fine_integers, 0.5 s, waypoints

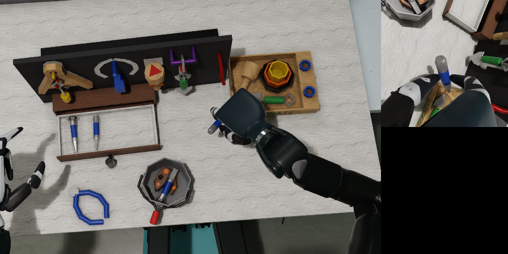R 495 -56 157, 24 35 -91, 82 42 38, 13, tips -7 76 198, 0 109 196, -12 80 139, -35 88 135, -57 99 133. L 441 337 243, 62 -70 -35, 74 36 58, 74, tips -18 59 172, -9 182 171, 5 111 123, 28 117 119, 51 127 115. Camera 150 28 1231, 30 -2 -95, -6 -100 0
49493,-5644,15686,15348,26260,6724,1327,-728,7640,19796,-11,10923,19577,-1204,8029,13871,-3496,8836,13473,-5722,9929,13346,44107,33695,24315,13288,14047,-1275,7402,-1825,5948,17225,-855,18174,17134,487,11085,12322,2802,11692,11855,5122,12713,11494

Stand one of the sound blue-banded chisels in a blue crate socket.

56171,-19589,16251,24247,21329,11425,0,-726,7617,19803,-10,10935,19582,-1204,8029,13871,-3492,8839,13463,-5722,9929,13346,44101,33673,24306,13289,14062,-1275,7774,-1821,5984,17251,-852,18151,17139,487,11085,12321,2802,11692,11855,5122,12713,11493
